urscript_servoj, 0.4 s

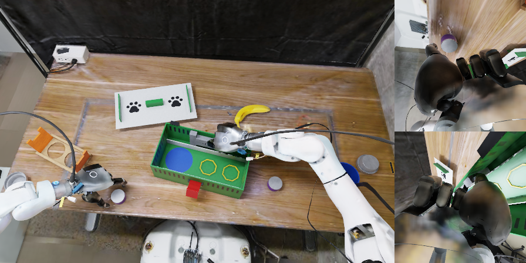R joints -24 -46 -33 -98 -86 55 -7, 550 -74 113, 50 5 -86, -20 -96 -17, 23, tips -27 -145 238, -26 -178 239, -7 -144 142, 13 -146 137, 32 -150 128. L joints 88 67 -14 -101 37 -46 -13, 356 294 61, -9 -15 -98, 86 -51 0, 70, tips -42 129 234, -42 212 235, -12 153 144, 5 159 133, 24 162 123. Camera 111 -8 1038, 46 2 -89, 5 -100 0
servoj([-0.4213, -0.8059, -0.5756, -1.7137, -1.5079, 0.9620, -0.1192]) # right
rq_move(192) # right
set_thumb([-0.027, -0.145, 0.238]) # right
set_index([-0.026, -0.178, 0.239]) # right
set_middle([-0.007, -0.144, 0.142]) # right
set_ring([0.013, -0.146, 0.137]) # right
set_little([0.032, -0.150, 0.128]) # right
servoj([1.5357, 1.1634, -0.2414, -1.7690, 0.6520, -0.8111, -0.2232]) # left
rq_move(68) # left
set_thumb([-0.042, 0.129, 0.234]) # left
set_index([-0.042, 0.212, 0.235]) # left
set_middle([-0.012, 0.153, 0.144]) # left
set_ring([0.005, 0.159, 0.133]) # left
set_little([0.024, 0.162, 0.123]) # left

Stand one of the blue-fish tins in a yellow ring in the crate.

servoj([-0.4311, -0.8008, -0.5914, -1.6948, -1.5453, 0.9420, -0.1548]) # right
rq_move(255) # right
set_thumb([-0.027, -0.144, 0.238]) # right
rq_move(60) # left
set_thumb([-0.041, 0.130, 0.234]) # left
